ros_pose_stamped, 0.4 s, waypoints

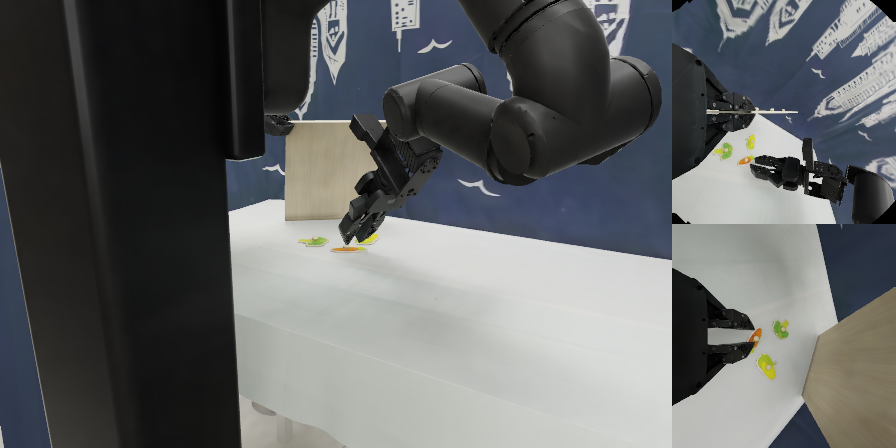R 267 -9 41, 26 59 -76, 91 -42 -1, 25. L 254 141 236, 77 -53 -35, -62 -53 -57, 6. Camera -516 -463 321, 81 52 -28, 54 -84 1
right_pose: {position: {x: 0.2667, y: -0.0089, z: 0.0407}, orientation: {x: -0.791, y: -0.506, z: -0.287, w: 0.189}}
right_gripper: {position: 0.0250}
left_pose: {position: {x: 0.2541, y: 0.1410, z: 0.2363}, orientation: {x: -0.665, y: 0.482, z: -0.570, w: 0.017}}
left_gripper: {position: 0.0056}

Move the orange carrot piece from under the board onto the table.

right_pose: {position: {x: 0.2786, y: 0.0184, z: 0.0242}, orientation: {x: -0.792, y: -0.507, z: -0.287, w: 0.183}}
right_gripper: {position: 0.0240}
left_pose: {position: {x: 0.2542, y: 0.1411, z: 0.2363}, orientation: {x: -0.665, y: 0.482, z: -0.570, w: 0.017}}
left_gripper: {position: 0.0000}
